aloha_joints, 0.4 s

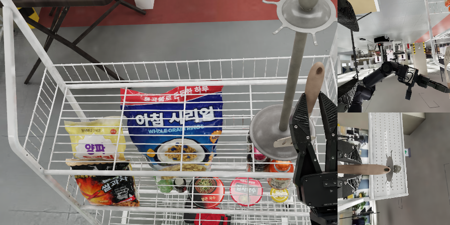R joints 6 -45 23 -91 -34 -50 -14, 503 -326 319, 90 11 43, 12 -99 -1, 22. L joints 26 6 4 -117 26 80 -70, 164 -15 110, 9 -100 -2, -11 -3 99, 94. Camera 146 -199 885, 51 15 -85, 6 -99 -14
[0.461, 0.098, 0.071, -2.035, 0.445, 1.397, -1.220, 1.00, 0.109, -0.785, 0.397, -1.586, -0.588, -0.869, -0.249, 0.24]

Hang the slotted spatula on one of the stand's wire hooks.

[0.461, 0.098, 0.071, -2.035, 0.445, 1.397, -1.220, 1.00, 0.104, -0.786, 0.392, -1.586, -0.593, -0.867, -0.247, 0.00]
